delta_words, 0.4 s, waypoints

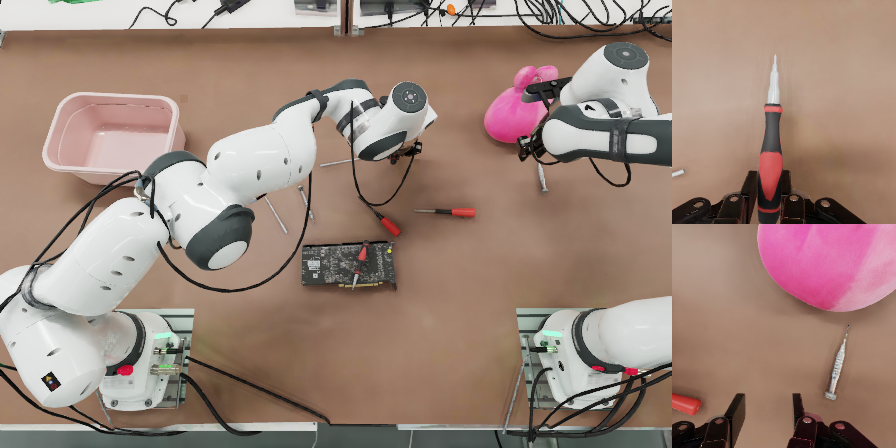R 482 895 484, 0 100 1, 98 0 22, 39. L 156 1003 543, 4 98 18, 99 -2 -15, 19. Camera 1051, -1 95 32, 100 1 0

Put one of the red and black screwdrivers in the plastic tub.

R left 75 down 7 away 17 tipnear 1 ccw 13 close 1 L left 113 up 100 away 4 cw 11 tipleft 2 close 19
